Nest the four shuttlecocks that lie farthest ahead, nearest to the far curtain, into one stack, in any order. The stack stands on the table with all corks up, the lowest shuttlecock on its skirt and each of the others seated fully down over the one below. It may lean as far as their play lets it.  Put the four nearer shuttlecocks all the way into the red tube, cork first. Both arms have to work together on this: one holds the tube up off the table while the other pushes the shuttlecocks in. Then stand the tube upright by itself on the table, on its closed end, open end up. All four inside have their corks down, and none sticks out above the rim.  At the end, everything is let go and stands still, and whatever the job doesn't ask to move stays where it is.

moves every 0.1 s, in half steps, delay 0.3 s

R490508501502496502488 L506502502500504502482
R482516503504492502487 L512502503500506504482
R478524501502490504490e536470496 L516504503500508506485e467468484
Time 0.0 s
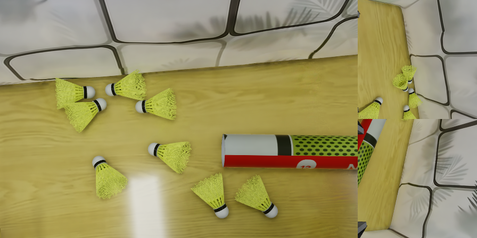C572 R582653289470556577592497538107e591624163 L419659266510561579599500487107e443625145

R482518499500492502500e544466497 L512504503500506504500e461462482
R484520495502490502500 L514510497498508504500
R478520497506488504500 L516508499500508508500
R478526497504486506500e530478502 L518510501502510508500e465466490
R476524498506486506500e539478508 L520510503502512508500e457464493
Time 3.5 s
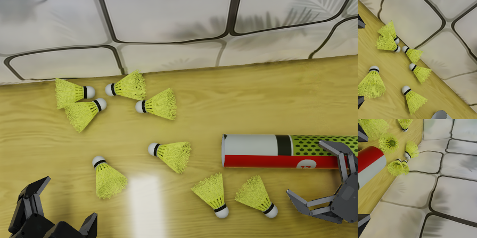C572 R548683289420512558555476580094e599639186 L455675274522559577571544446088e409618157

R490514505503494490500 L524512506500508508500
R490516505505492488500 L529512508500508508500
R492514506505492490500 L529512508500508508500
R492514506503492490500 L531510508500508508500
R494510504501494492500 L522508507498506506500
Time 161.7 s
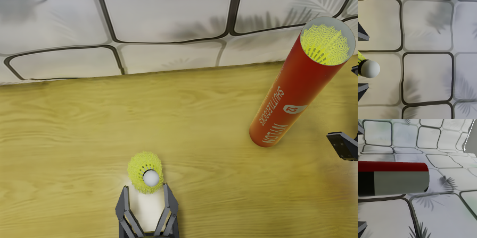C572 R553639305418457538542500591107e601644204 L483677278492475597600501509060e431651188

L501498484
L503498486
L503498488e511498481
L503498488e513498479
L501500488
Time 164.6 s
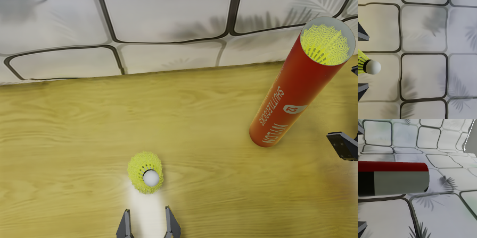C572 R553639305418457538542500591106e601644204 L484676269491475596600501509060e433649179

done
